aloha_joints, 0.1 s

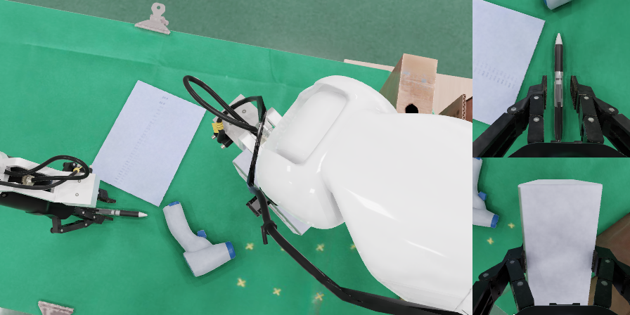R joints 124 -79 -109 77 -89 -70 101, 472 -93 210, 21 2 -98, 80 -58 16, 64. L joints -75 56 56 -34 84 69 10, 407 198 29, 8 -46 -88, -99 -12 -2, 28. Camera 283 -66 895, 29 6 -95, 21 -98 0
[-1.312, 0.973, 0.979, -0.602, 1.474, 1.199, 0.171, 0.28, 2.170, -1.380, -1.899, 1.341, -1.559, -1.223, 1.766, 0.65]

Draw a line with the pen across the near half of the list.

[-1.301, 1.012, 0.977, -0.549, 1.475, 1.174, 0.197, 0.28, 2.170, -1.380, -1.899, 1.341, -1.559, -1.223, 1.766, 0.22]
